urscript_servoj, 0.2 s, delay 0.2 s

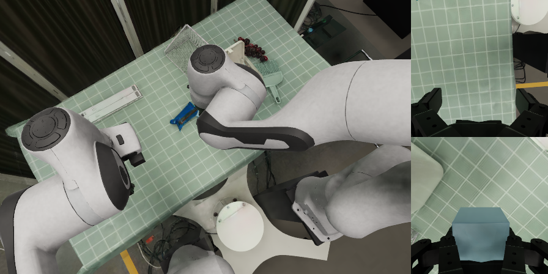R joints 16 -6 14 -144 0 139 119, 401 -25 191, 3 -1 -100, -71 70 -3, 39. L joints 0 -40 1 -154 1 112 46, 322 259 304, -4 0 -100, -100 0 4, 85. Camera 141 113 964, 24 -12 -96, -47 -89 0
servoj([0.2710, -0.1132, 0.2502, -2.5113, 0.0043, 2.4208, 2.0833]) # right
rq_move(139) # right
servoj([0.0049, -0.6965, 0.0148, -2.6863, 0.0156, 1.9473, 0.7982]) # left
rq_move(0) # left

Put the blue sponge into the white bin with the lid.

servoj([0.1881, -0.1760, 0.1745, -2.4650, 0.0410, 2.2896, 2.1715]) # right
rq_move(255) # right
